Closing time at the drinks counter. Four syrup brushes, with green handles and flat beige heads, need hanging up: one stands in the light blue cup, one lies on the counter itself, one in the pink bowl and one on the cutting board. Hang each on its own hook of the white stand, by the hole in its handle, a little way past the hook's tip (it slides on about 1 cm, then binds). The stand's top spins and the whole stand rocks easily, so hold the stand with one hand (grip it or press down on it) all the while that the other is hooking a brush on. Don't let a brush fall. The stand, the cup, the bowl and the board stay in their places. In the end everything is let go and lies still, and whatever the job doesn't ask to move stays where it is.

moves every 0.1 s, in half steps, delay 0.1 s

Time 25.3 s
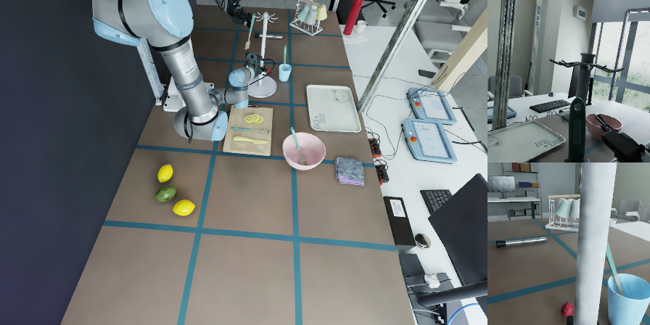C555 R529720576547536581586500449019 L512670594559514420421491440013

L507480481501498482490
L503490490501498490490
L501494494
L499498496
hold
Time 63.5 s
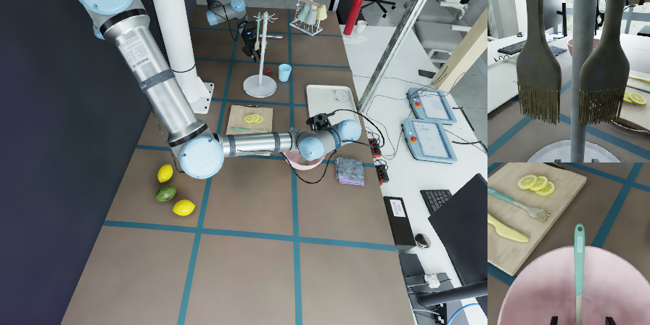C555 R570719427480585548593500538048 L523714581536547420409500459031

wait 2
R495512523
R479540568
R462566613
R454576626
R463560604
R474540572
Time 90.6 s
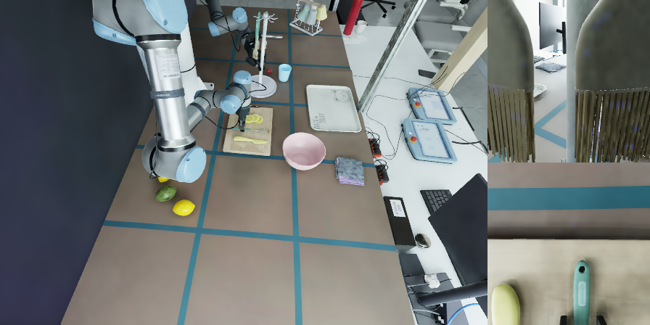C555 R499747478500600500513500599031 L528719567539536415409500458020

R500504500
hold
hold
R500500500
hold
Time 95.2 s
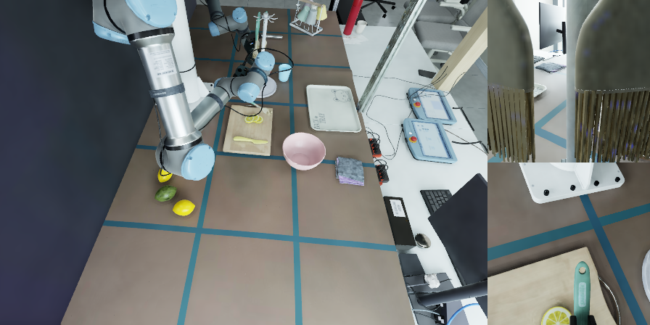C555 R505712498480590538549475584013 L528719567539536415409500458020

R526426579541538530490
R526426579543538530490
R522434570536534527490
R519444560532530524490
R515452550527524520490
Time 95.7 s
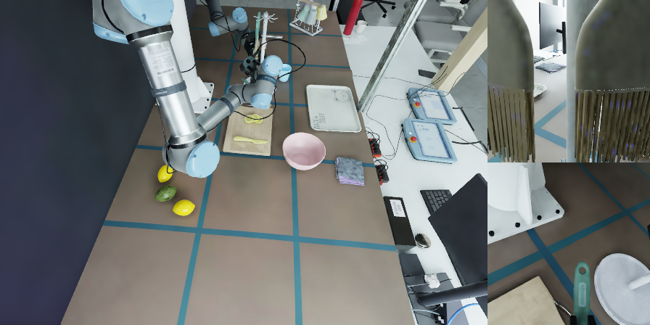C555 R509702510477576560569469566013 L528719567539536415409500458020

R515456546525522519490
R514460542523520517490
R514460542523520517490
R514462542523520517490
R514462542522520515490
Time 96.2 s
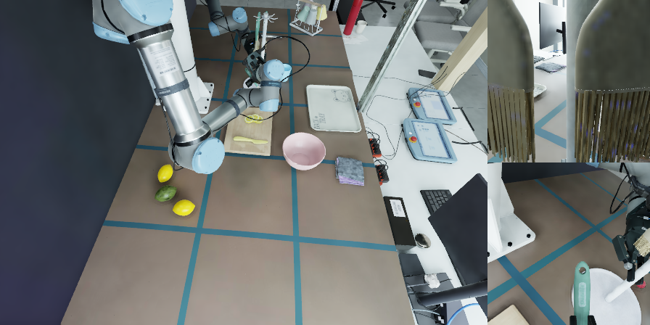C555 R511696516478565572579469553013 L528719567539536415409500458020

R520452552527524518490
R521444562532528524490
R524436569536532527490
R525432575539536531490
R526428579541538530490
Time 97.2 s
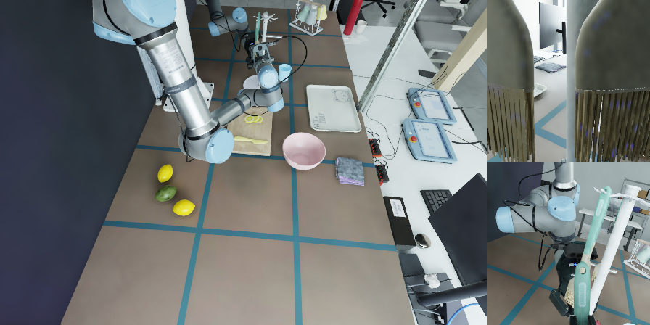C555 R519678536494531595597481512013 L528719567539536415409500458020

R528424579543538532490
R528424579543538532490
R521442560532530524490
R514460542523520517490
R508476525514512510490
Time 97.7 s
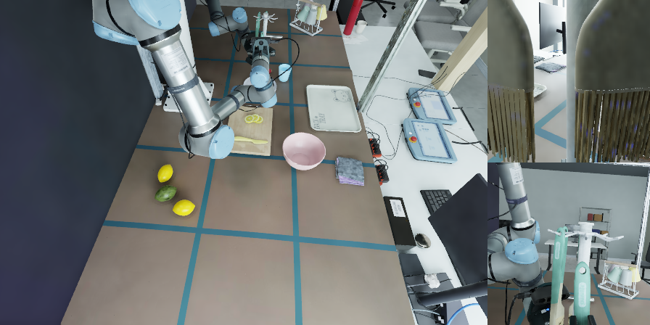C555 R523668547510512599599496490013 L528719567539536415409500458020

R502484514507506505490
R499488508
R497492507
R497494505
R498496502
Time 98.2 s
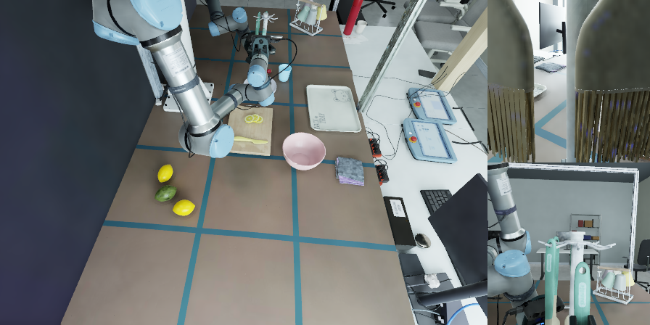C555 R524666549514508599599500486013 L528719567539536415409500458020

hold
hold
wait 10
R502492512
R502474530502500500490
R504464542
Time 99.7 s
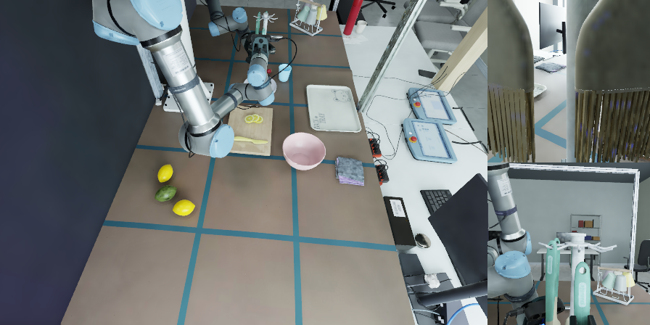C555 R524666549514508599599500486013 L528719567539536415409500458020

R503466538
R502474528
R499482518
R497490510
R497494507
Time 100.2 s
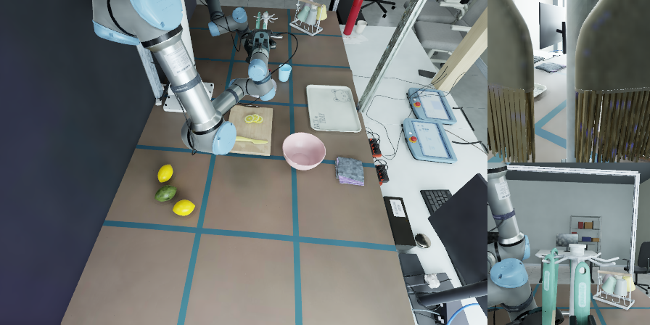C555 R525662553514507599599500486013 L528719567539536415409500458020

R497496505
R497496505
R498498502
hold
hold
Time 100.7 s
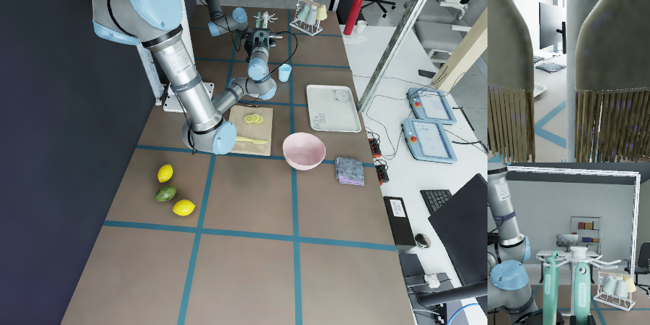C555 R524661554514507599599500486013 L528719567539536415409500458020

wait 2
R500500502
R501500504
R501500508
R501502510
R501502508
R503504508
R503504508
R503504508
R503506508
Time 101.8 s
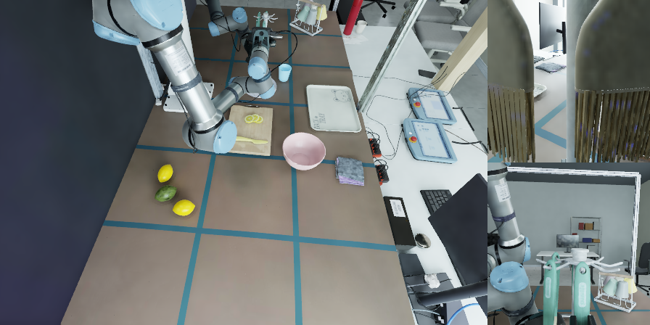C555 R524661556514507599599500486013 L528719567539536415409500458020

R501506508
R503504508
R503504508
R503504508
R503504508
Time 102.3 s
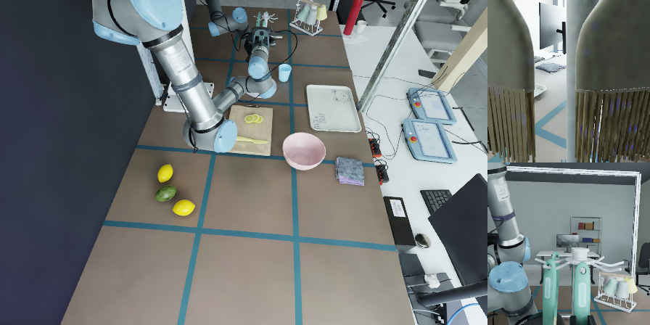C555 R525661557514507599599500486013 L528719567539536415409500458020

R501504508
R501504508
R501504510
R501502510
R503502508
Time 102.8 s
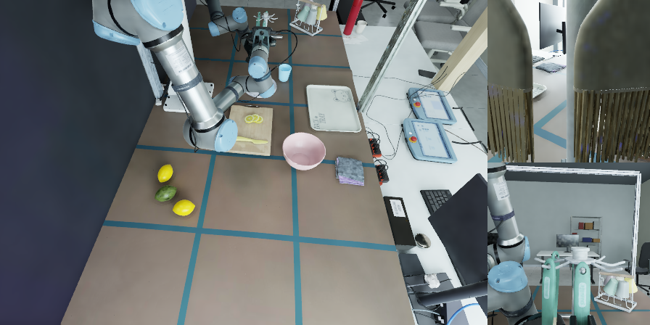C555 R525662558514507599599500486013 L528719567539536415409500458020

R503502506
hold
hold
hold
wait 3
R500500500500500500518
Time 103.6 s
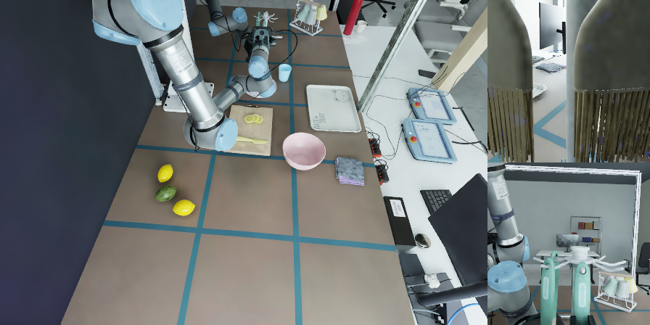C555 R525662559514507599599500486013 L528719567539536415409500458020

R500500500500500500518
R500500500500500500518
R500500500500500500518
R500502500500500500510
R500502498
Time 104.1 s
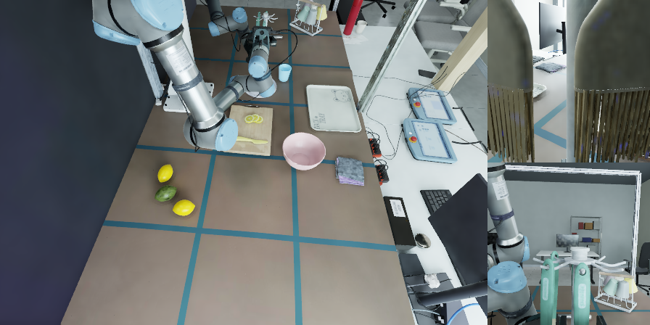C555 R525662559514507599599500486031 L528719567539536415409500458020

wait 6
R496484472
R492466447
R489446423
R488434407
R487428399
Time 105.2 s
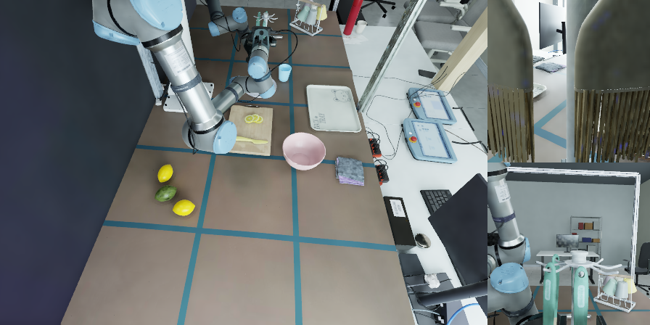C555 R524659554514507599599500486031 L528719567539536415409500458020

R486426393
R488442419
R492460443
R495476468
R498486484
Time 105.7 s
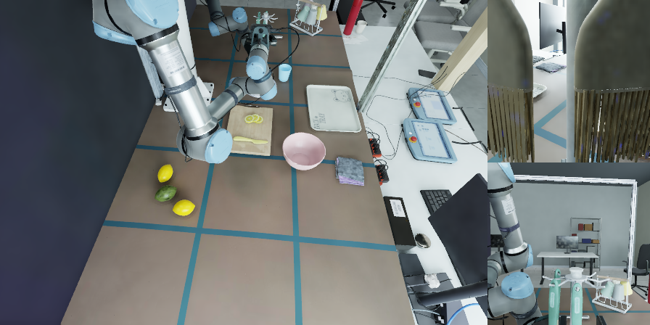C555 R522650540514507599599500486031 L528719567539536415409500458020

R499492492
R499494496
R500496498
hold
hold
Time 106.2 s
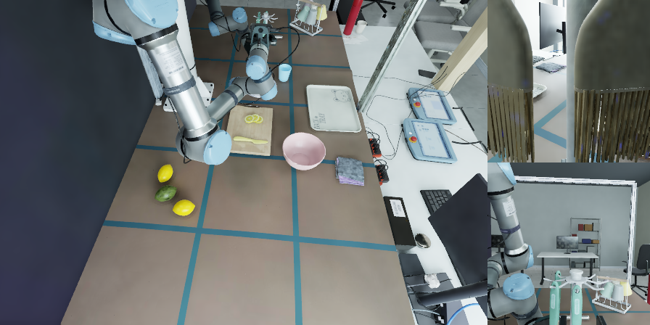C555 R522649539514507599599500486031 L528719567539536415409500458020

hold
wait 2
L500500500500500500528
L500500500500500500528
L500500500500500500528
L500500500500500500528
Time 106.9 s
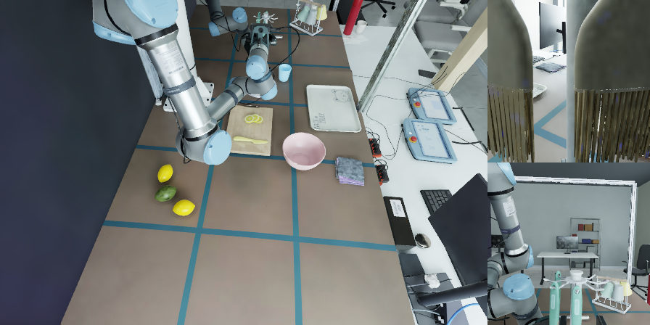C555 R522649539514507599599500486031 L528719567539536415409500458024

L500500500500500500519
hold
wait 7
L486480530
L472458559
L460438587
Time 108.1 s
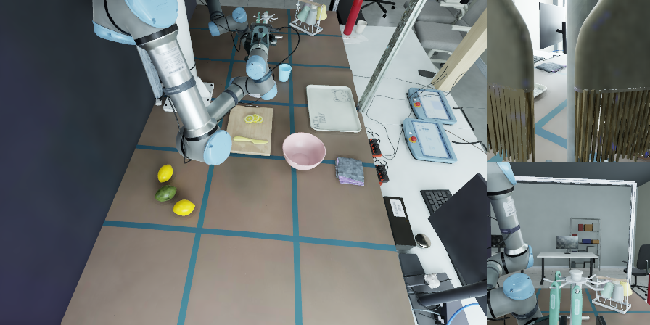C555 R522649539514507599599500486031 L528719568539536415409500458048

L451426606
L448418615
L445414619
L457432591
L471452563
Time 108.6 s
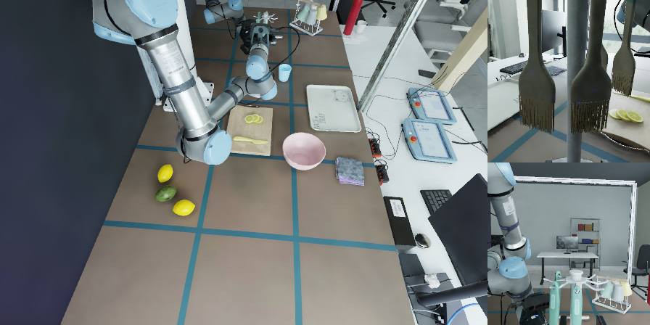C555 R522649539514507599599500486031 L521708583539536415409500458048

L483472535
L492486517
L495494509
L499496504
hold
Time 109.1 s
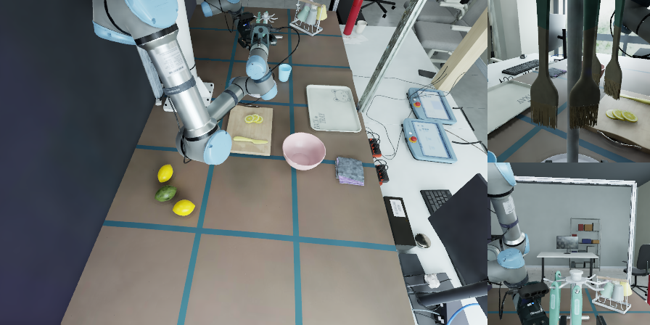C555 R522649539514507599599500486031 L518704589539536415409500458048

hold
hold
hold
hold
hold
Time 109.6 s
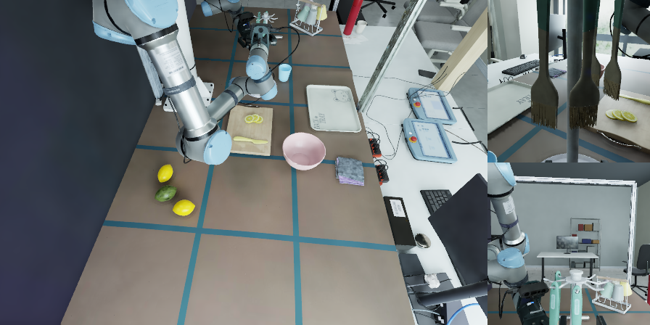C555 R522649539514507599599500486031 L518703589539536415409500458048

hold
hold
hold
hold
hold
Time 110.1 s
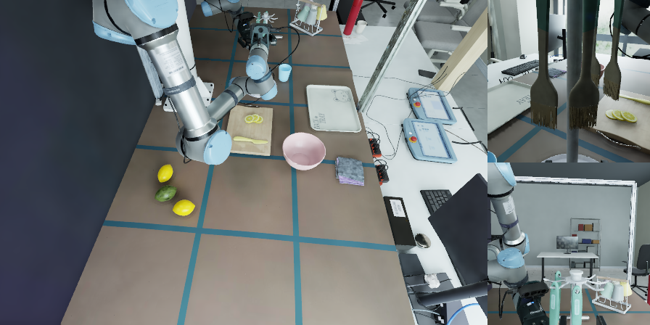C555 R522649539514507599599500486031 L518703589539536415409500458048

hold
hold
hold
hold
hold
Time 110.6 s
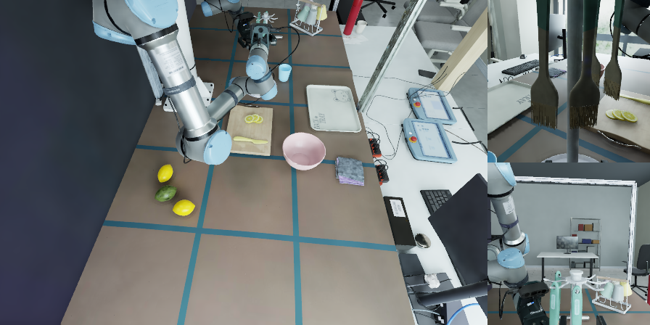C555 R522649539514507599599500486031 L518704589539536415409500458048

done
